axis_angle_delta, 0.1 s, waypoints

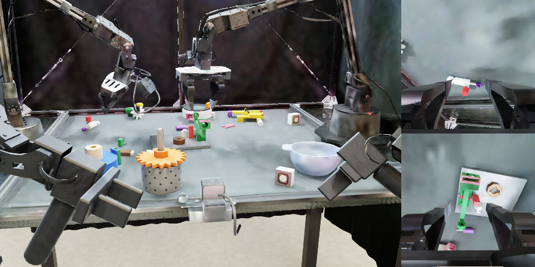R 34 -25 124, 12 7 -99, -29 96 3, 53. L 185 245 85, 30 29 -91, -92 35 -19, 46. Camera -1022 106 369, 95 -11 -30, -12 -99 0

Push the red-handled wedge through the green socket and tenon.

right position: 1.8 1.0 -0.6; rotation: -0.23 0.54 -0.81 9.2; gripper: 5.4
left position: 1.9 3.0 -0.8; rotation: 0.99 0.14 0.04 12.9; gripper: 4.6
